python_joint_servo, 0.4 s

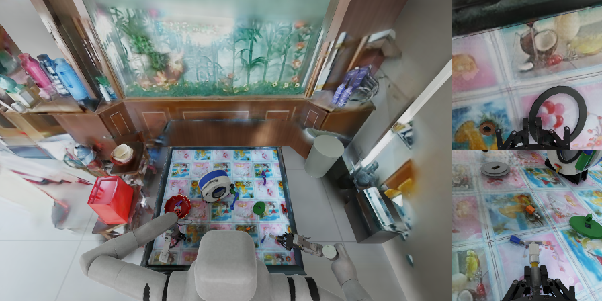R joints -44 61 11 -97 25 -27 49, 276 -289 53, 38 79 -48, 93 -31 22, 15. L joints -58 72 86 -117 43 -47 -63, 282 281 10, 0 0 -100, 16 99 0, 10. Camera -72 14 1237, 64 0 -77, 2 -100 1
right.servo_j([-0.760, 1.059, 0.187, -1.688, 0.443, -0.474, 0.859])
right.gripper.move(0.015)
left.servo_j([-1.014, 1.252, 1.497, -2.049, 0.746, -0.814, -1.099])
left.gripper.move(0.010)

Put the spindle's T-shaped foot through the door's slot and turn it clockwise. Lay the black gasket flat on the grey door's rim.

right.servo_j([-0.704, 0.958, 0.199, -1.777, 0.078, -0.692, 0.683])
right.gripper.move(0.000)
left.gripper.move(0.000)
